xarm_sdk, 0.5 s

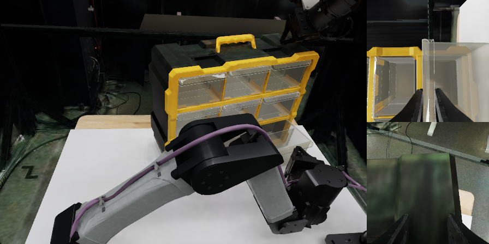R 409 -201 326, 64 17 -74, 26 -97 0, 36. L 221 -212 97, 96 -30 -2, -2 0 -100, 10. Camera -229 145 554, 78 -10 -61, -8 -100 5
right.set_servo_cartesian([408.8, -200.6, 326.1, -179.8, -41.9, 14.8])
right.set_gripper_position(340)
left.set_servo_cartesian([221.3, -212.2, 97.3, -91.1, -0.5, -107.2])
left.set_gripper_position(99)

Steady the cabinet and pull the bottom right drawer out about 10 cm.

right.set_servo_cartesian([409.3, -203.4, 308.4, -179.6, -38.4, 14.2])
right.set_gripper_position(338)
left.set_servo_cartesian([221.3, -209.8, 97.2, -91.1, -1.1, -107.1])
left.set_gripper_position(340)
